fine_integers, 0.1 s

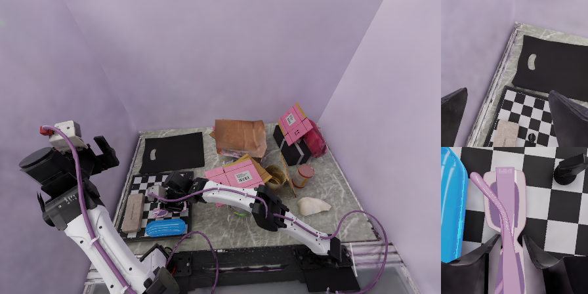R 214 309 47, -8 76 -65, 99 13 3, 24. L 269 460 386, 93 28 -26, 29 -96 0, 88. Camera -82 72 826, 63 -1 -78, -5 -100 -3
21388,30941,4736,-15693,-18159,-7600,2368,26882,45956,38629,-23375,-3444,-17927,8773

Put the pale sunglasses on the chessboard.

21544,30912,5073,-15655,-18129,-7685,1767,26890,45955,38602,-23403,-3455,-17914,8780
